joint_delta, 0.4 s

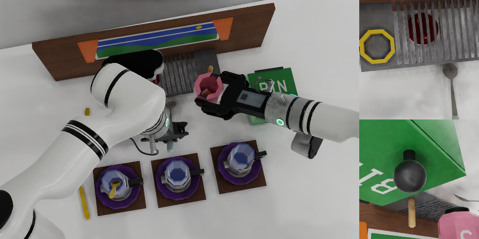R joints 28 99 53 61 -56 24 -265, 465 -57 117, 53 68 -50, -78 62 2, 52. L joints -71 -109 -56 -44 -66 73 142, 397 34 73, 4 -18 -98, -6 -98 17, 11. Camera 174 51 929, 29 -5 -96, -16 -99 0

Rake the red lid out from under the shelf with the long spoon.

R500500500500500500500459 L611505585322659399361489
